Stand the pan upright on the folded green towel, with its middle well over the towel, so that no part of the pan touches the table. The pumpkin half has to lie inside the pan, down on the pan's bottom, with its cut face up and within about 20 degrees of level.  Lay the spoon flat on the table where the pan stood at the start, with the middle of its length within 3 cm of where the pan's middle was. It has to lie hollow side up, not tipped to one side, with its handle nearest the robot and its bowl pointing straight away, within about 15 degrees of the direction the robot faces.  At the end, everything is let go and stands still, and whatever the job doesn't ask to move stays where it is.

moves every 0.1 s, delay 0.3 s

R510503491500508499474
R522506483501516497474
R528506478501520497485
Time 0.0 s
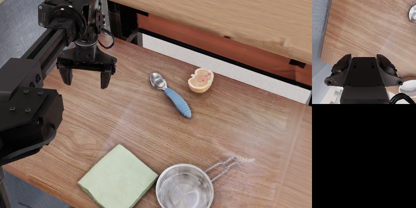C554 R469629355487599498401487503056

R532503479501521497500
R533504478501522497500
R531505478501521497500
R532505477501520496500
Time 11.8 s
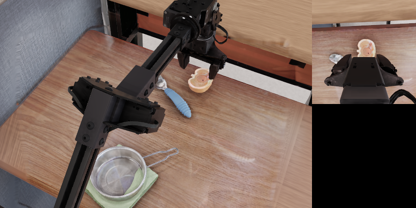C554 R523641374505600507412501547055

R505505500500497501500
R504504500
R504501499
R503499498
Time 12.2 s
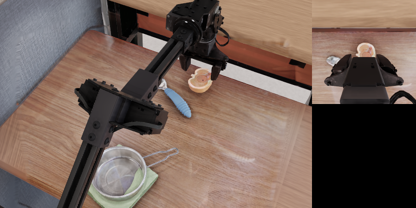C554 R524643375505600507410501543055

R502498498
R503498498
R503498498
hold
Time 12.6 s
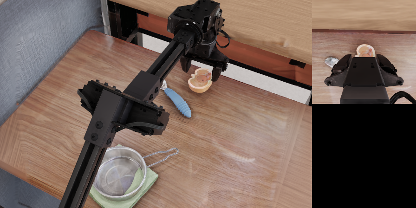C554 R524644375504600507409501542055

hold
hold
hold
R498506500
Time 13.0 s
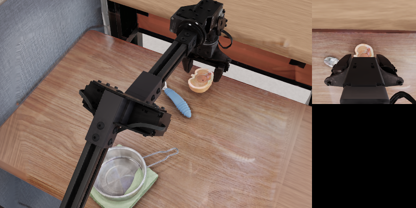C554 R525644374504600507409501543055

R497512500500500501500
R496516501
R496518503500499500500
R496518502
R496515501
R498509501500499500460
R498504501500500500460
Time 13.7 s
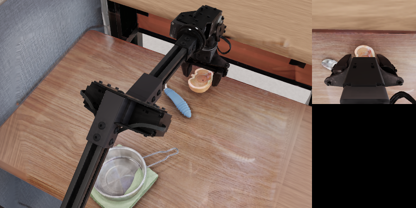C554 R525649374503600507410500543055

R498502501500500500460
R498503501500500500460
R499503501500500500460
R499503501
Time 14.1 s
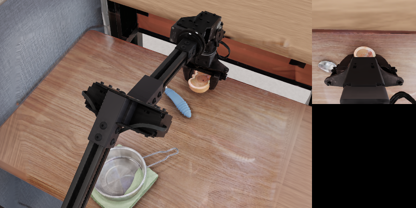C554 R525650374503600507409500543045

R501491501
R504479500501501499490
R505466499502502499490
R504457498502503499490
R503466501503502498490
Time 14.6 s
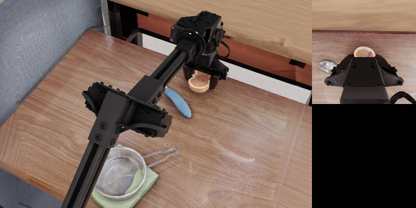C554 R525650374503600506409500542045

R502482502
R502493500
R501495499
R501495499
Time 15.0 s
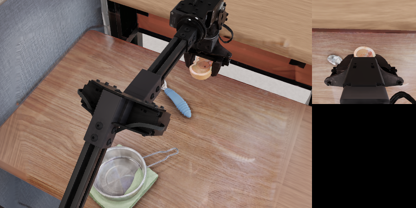C554 R525639375504600509409500542045

R501495499
R501497499
hold
R501498500
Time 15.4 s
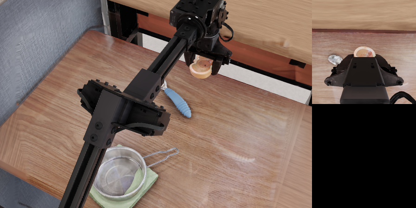C554 R525639375504600508410500543045

hold
hold
hold
hold
hold
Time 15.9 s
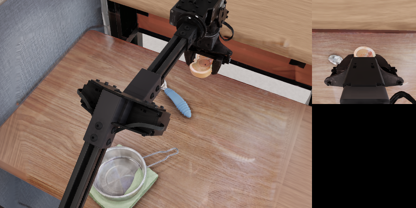C554 R525639375504600508410500543045

hold
R491497490500496500490
R484493480499492500490
R479490475500490500490
R477490475502490499490
R476494474501490500490
R475495474501490500490
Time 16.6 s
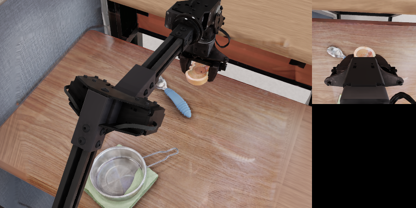C554 R521638368503600506407500537045

R476496475501490500490
R476496475501489500490
R476497475501489499490
R474498475501490499490
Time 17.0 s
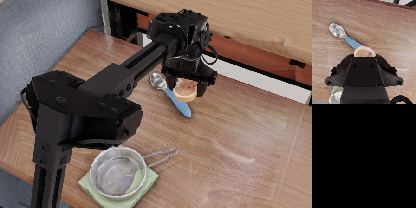C554 R514637355502600506404500526045

R474498475501489500490
R474498475501489500490
R475498476501489500490
R475498476501489500490
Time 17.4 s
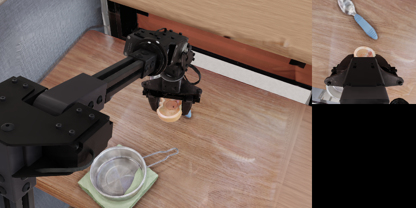C554 R505637344501600506401500513045

R475499474501490500490
R475499474502489500490
R475500475502489499490
R476502475501490499490
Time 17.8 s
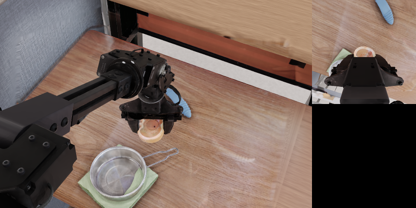C554 R496637333500600505400500501045

R484501486501493500490
R487505489501493500490
R487509488501492500490
R486510486500492500490
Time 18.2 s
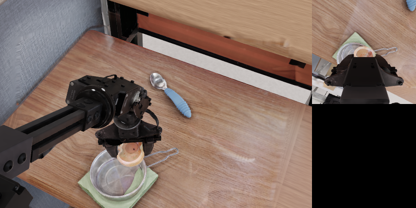C554 R489638324499600506401499490045

R491505493501495500490
R495507498
R497510501
R497511500499498500490
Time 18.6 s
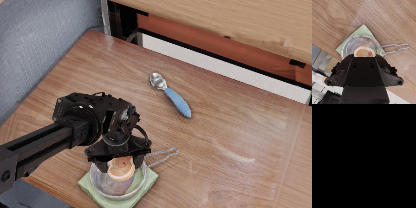C554 R485641319498600506402499483045

R497511499
R497511499
R498508499
R497508499
